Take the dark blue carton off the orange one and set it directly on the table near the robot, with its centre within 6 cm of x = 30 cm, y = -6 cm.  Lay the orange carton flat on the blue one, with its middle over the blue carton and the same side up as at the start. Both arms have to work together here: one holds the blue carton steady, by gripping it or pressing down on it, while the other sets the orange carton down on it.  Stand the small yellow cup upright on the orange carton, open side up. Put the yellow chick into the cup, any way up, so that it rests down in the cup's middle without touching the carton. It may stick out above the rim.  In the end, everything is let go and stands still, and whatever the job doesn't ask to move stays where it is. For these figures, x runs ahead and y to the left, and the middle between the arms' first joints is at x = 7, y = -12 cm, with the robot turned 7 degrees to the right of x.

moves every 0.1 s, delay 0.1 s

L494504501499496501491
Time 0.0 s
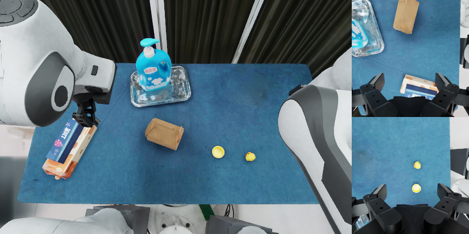C569 R574643294500600504490504401085e562561174 L450644306503600501490502400085e438561187

L488507502498492501491
L472518504496481503493
L457529506493472505500
L441543507490462506500
L431554506487455507500
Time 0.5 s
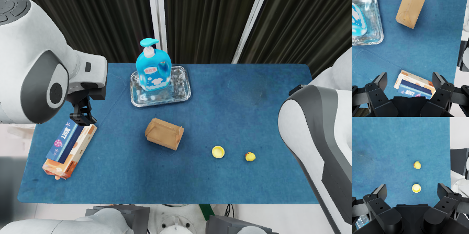C569 R574643294500600504490504401085e562561174 L443647307501600499509499400076e441560191

L428563501485452505500
L427567496484451504500
L430570493484451502500
L432571491484452501500
L439571493485456500500
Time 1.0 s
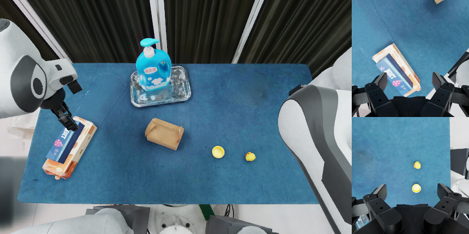C569 R574643294500600504490504401085e562561174 L416670304504598482568484428076e442554213

L444570494486460500500
L458564497488469499500
L470558498491476499500
L485544501494485499500
L494532502496491499500
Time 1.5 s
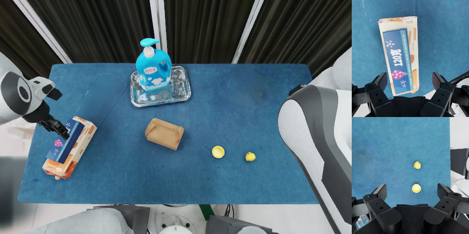C569 R574643294500600504490504401085e562561174 L400692301513595473589476461076e435554234

L499519503498494499500
L500510503499496500500
L500505503499497500500
L500504503
L500504502
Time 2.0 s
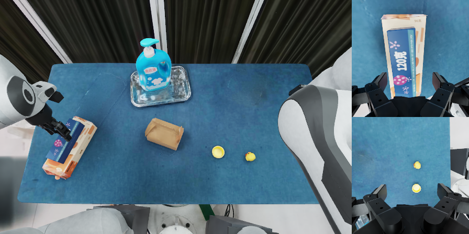C569 R574643294500600504490504401085e562561174 L399695301514595472590476463076e432555240

L500504502
L501505501
L501505501
L501505501
L501505501
L501505501
L501505501
L500504502
L500502502
hold
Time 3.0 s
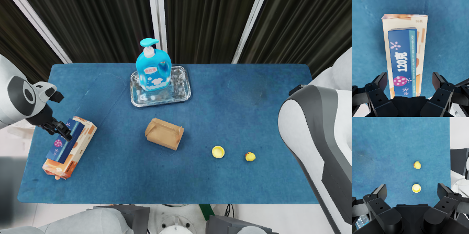C569 R574643294500600504490504401085e562561174 L399696301515595471590475465076e432555242

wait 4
L499502502
L496504503
L496512502
L495520501
L497525497
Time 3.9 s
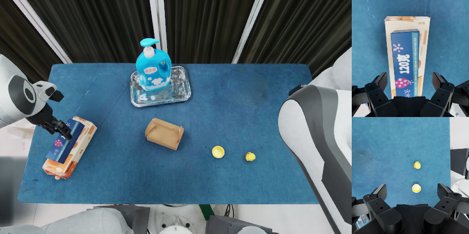C569 R574643294500600504490504401085e562561174 L399698302515595472591476466076e431556244

L499527495
L499522494
L500516494
L500509495501501499460
L500504496502501499460
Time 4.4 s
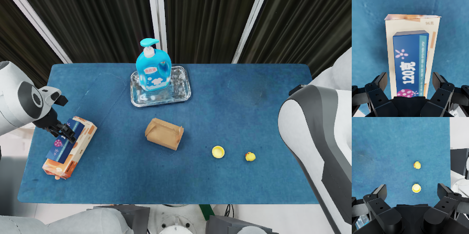C569 R574643294500600504490504401085e562561174 L399706301515594471591475467073e429558249

L500501496502501499460
L500501496502501499460
L500501495501502499460
L499501495501502499460
L499501495501502499460
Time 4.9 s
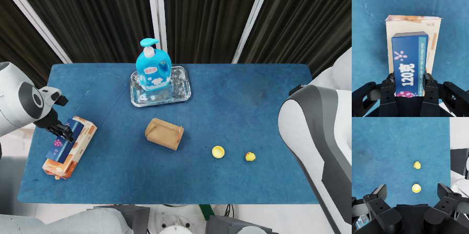C569 R574643294500600504490504401085e562561174 L399706302515595472591475468039e429558250

L499501495501502499461
L499501495501502499461
L499501495
L499501495
L499501495
L499501495
